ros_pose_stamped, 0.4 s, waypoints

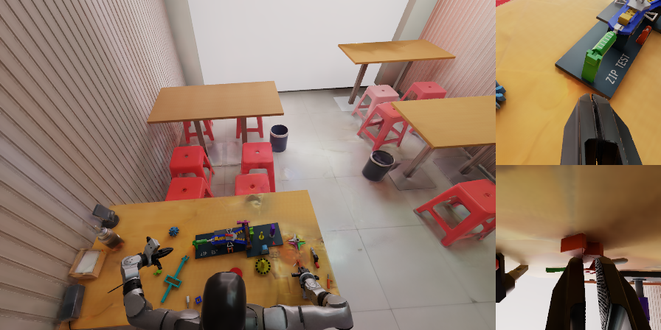R 217 -300 13, 68 1 -73, -4 100 -2, 7. L 306 288 131, 50 -71 -50, -78 -62 10, 0. Camera -74 -67 1085, 67 -2 -74, -6 -100 -3
right_pose: {position: {x: 0.2175, y: -0.3005, z: 0.0126}, orientation: {x: -0.021, y: 0.930, z: -0.003, w: 0.368}}
right_gripper: {position: 0.0073}
left_pose: {position: {x: 0.3063, y: 0.2882, z: 0.1307}, orientation: {x: 0.790, y: -0.354, z: 0.430, w: 0.257}}
left_gripper: {position: 0.0000}

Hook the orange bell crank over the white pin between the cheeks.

right_pose: {position: {x: 0.2179, y: -0.3006, z: 0.0493}, orientation: {x: -0.018, y: 0.929, z: -0.002, w: 0.369}}
right_gripper: {position: 0.0000}
left_pose: {position: {x: 0.3062, y: 0.2880, z: 0.1307}, orientation: {x: 0.789, y: -0.354, z: 0.430, w: 0.258}}
